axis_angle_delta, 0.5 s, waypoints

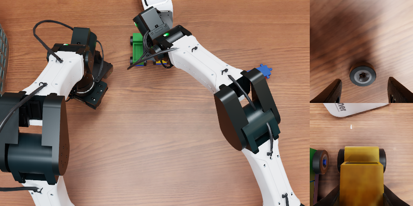R 507 10 31, 49 -2 -87, -1 -100 2, 31. L 351 211 29, -2 0 -100, -47 -88 1, 43. Camera 24 60 916, 33 -3 -94, -4 -100 2

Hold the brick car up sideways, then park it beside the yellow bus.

right position: 0.0 0.1 0.4; rotation: 0.92 -0.38 0.01 0.7; gripper: 5.6
left position: 0.0 0.0 0.0; rotation: 0.07 0.97 -0.24 0.1; gripper: 4.4
